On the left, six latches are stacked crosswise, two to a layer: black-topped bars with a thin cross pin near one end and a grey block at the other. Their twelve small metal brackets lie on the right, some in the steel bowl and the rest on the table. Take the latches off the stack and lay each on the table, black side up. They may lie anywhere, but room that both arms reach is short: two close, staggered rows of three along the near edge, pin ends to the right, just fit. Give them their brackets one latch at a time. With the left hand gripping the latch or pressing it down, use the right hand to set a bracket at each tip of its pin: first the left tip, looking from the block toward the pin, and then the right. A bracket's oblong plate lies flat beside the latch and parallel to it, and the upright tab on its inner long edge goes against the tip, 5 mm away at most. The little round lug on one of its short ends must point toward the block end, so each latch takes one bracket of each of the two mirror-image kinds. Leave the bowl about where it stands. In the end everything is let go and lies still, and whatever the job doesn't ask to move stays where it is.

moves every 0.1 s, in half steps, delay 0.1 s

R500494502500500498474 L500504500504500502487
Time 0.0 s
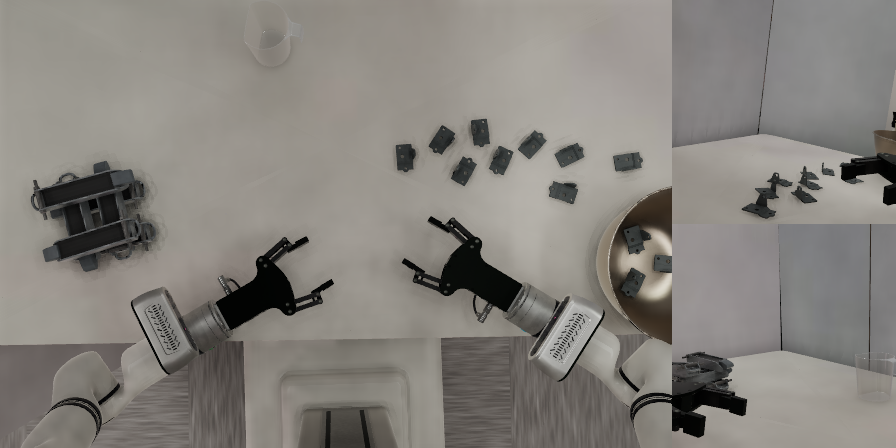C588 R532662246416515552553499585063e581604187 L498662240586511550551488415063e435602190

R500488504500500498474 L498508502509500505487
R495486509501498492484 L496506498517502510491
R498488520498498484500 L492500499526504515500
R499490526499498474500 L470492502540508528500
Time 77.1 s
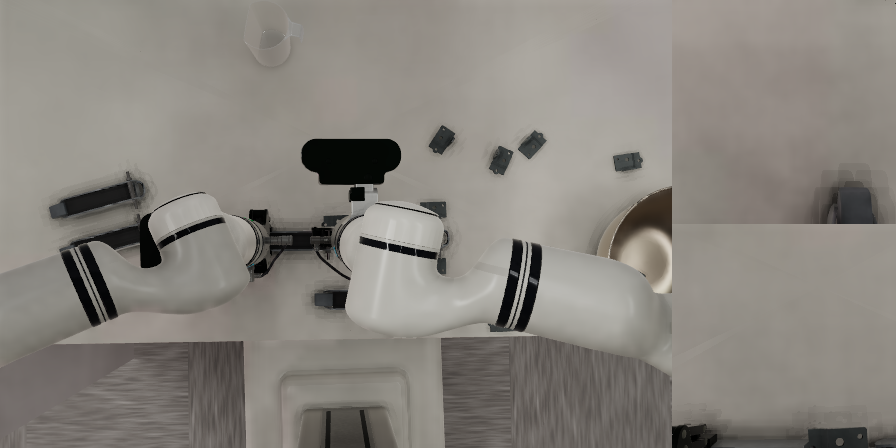C588 R503665253490599506599510503013e561569233 L477679246503600500498500600030e433571228

R477532527
R486544504
R489540495
R495534493
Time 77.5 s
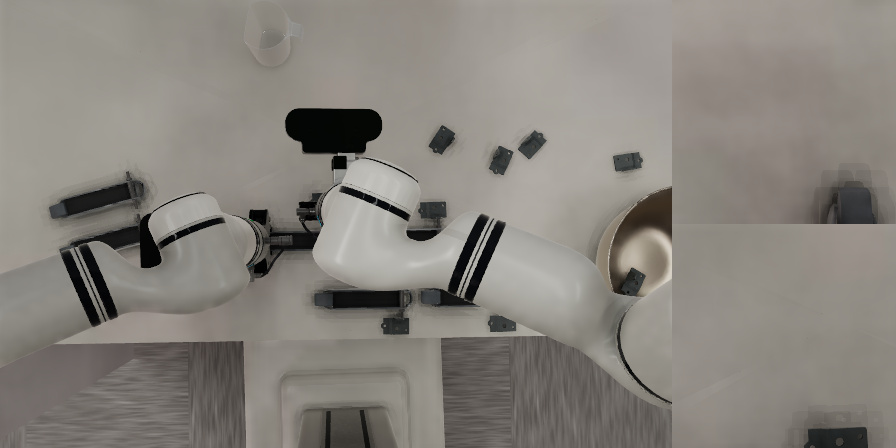C588 R501672257489599505599510503013e554571232 L478679246503600500498500600030e433571228

R497528494
R497520490
R498514486
R498512486
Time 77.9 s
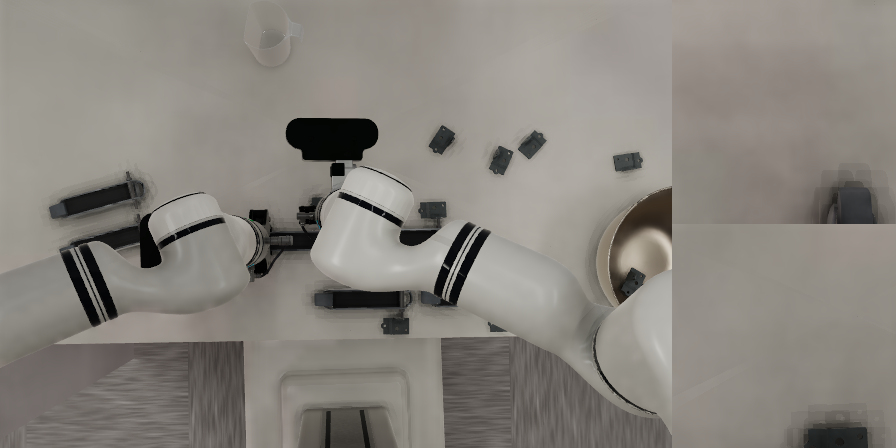C588 R500676256490599505599510503013e553573230 L478679246503600500498500600030e433571228

R499510488
R499508492e494492503
R499508494e492490503
hold
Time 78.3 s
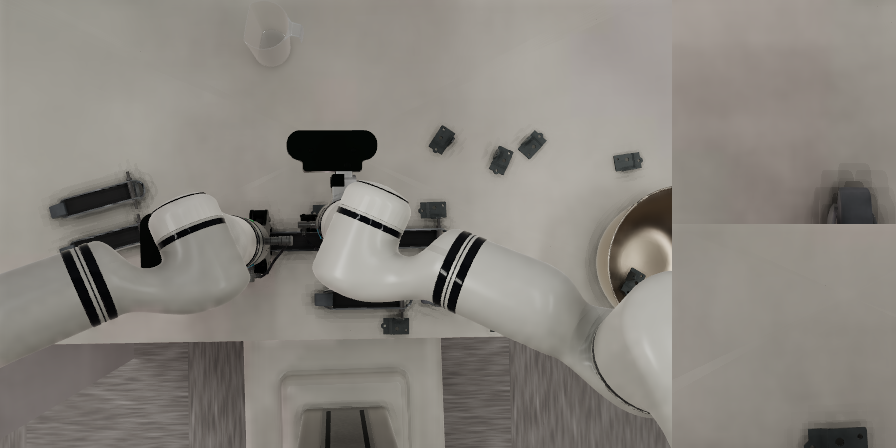C588 R500678254490599505599510503013e553573230 L478679246503600500499500600030e433571228

hold
hold
hold
R500498502500502500518
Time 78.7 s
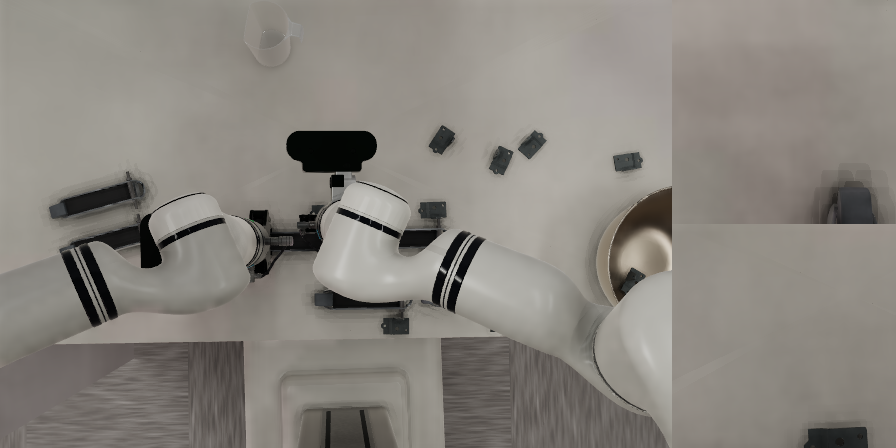C588 R500678254489599505599510503015e553573230 L478679246503600500499500600030e433571228

R500498502500502500518
R500498502500500500513
R500498500
R502484500
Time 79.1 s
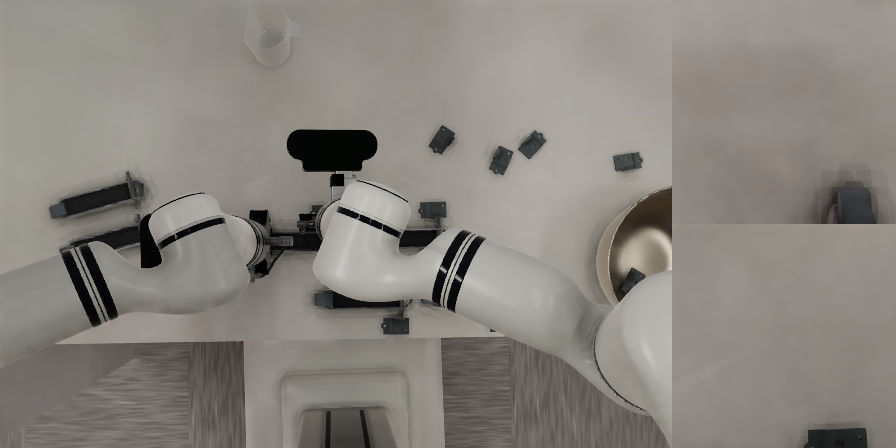C588 R500678254489599505599510503030e554571231 L478679246503600500499500600030e433571228

R502470498
R521454506500502500500
R539446509500506500500
R571458522500524498500
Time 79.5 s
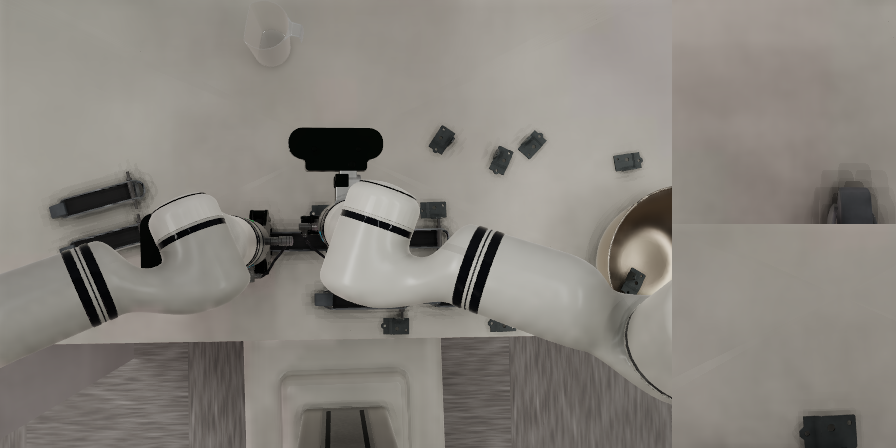C588 R504670253489599505599511501030e560568233 L478679246503600500499500600030e433571228

R592472529498538498500e578474513
R613488535496564497500
R623496534496590497500
R627500531498598498500
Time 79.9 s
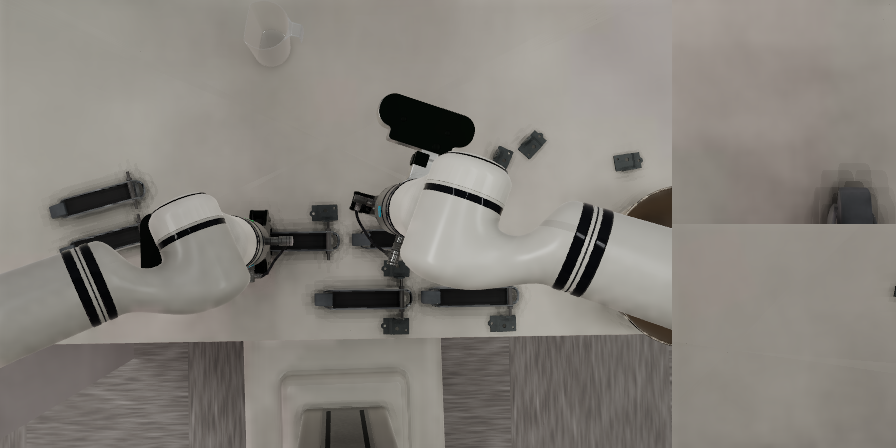C588 R527666259493600506584509447030e577564234 L478679246503600500499500600030e433571228

R625498533498602498500
R625500533500604498500
R623500532500602498500e569514470
R622500528502602500500e564516464
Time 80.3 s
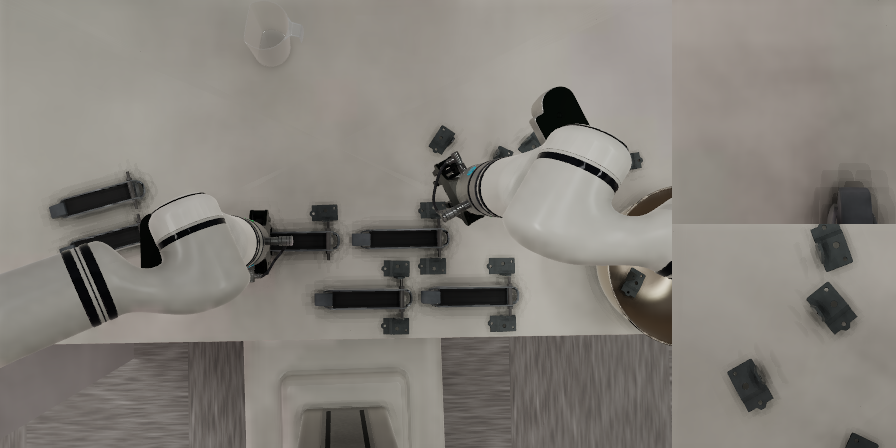C588 R548666266498600508533508406030e589565231 L478679246503600500499500600030e433571228

R626504525502604500500
R624502526504602502500
R624500528506604501500
R624500528508602501500
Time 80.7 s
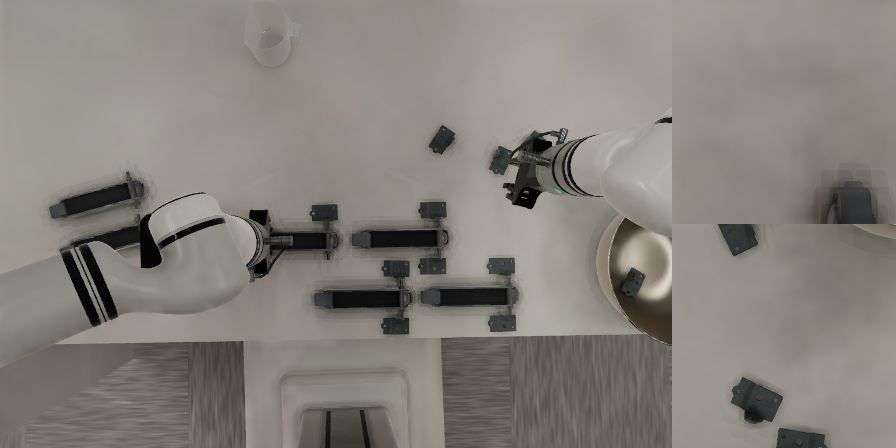C588 R573666271504599510456511411030e600566225 L478679246503600500499500600030e433571228

R622500528510602501500
R624500528510600503500e519514478
R626500529510596503500e510516483
R617512520506570501500
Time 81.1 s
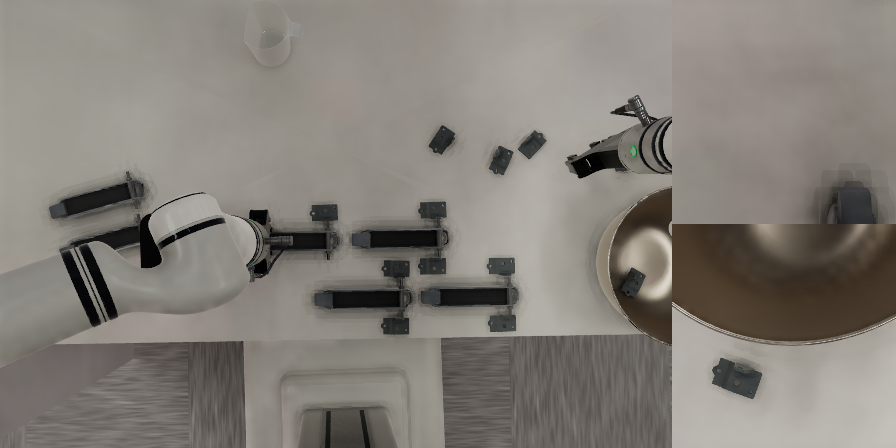C588 R603666279511599512405515471030e603568221 L478679246503600500499500600030e433571228

R601518518504544502500
R560524515504522502500
R525528509502506502500
R498520504
